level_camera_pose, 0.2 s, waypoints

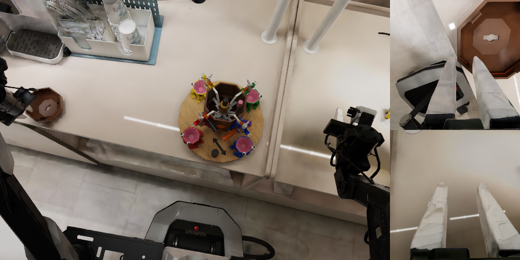R 430 807 284, 31 47 83, 94 -3 -34, 29. L -504 847 298, -15 98 10, 58 0 81, 21. Camera 935, 0 96 28, 100 0 0
R607702321531547583594497466029 L374712325485598510558500581021

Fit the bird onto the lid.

R625711321541544580589497455030 L373713324485598510557501582021
